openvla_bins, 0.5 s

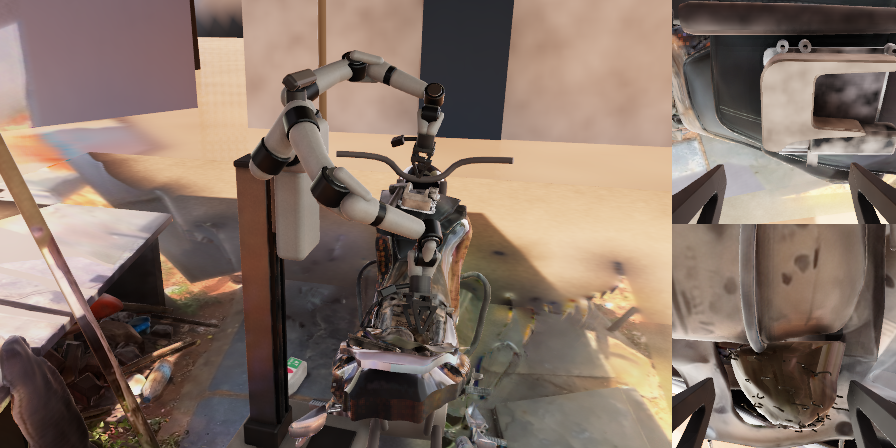R 211 270 1548, -7 99 -13, -14 12 98, 76. L 281 -178 1995, -8 86 50, 24 -47 85, 71. Base. Camera 1674, 0 -94 -34

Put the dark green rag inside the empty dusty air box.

127 138 125 127 128 128 220 128 128 128 128 128 128 203 128 128 128
